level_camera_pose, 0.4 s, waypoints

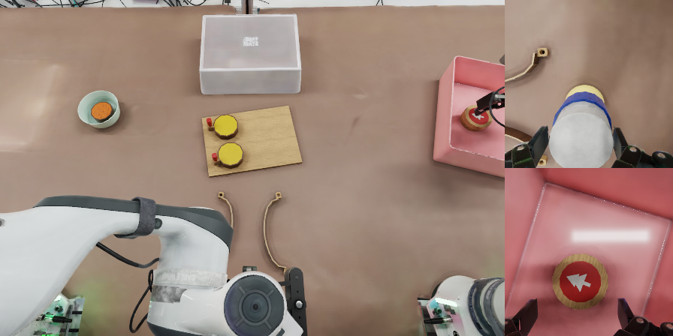R 677 785 484, -1 99 12, 100 0 5, 84. L -12 743 -17, -2 100 0, 0 0 -100, 70. Camera 867, 0 93 37, 100 0 0
R669696371499599512600500505084 L497686246498600500500500400070

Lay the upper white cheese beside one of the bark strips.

R669696371499599512600500505085 L497682246498600500500500400066
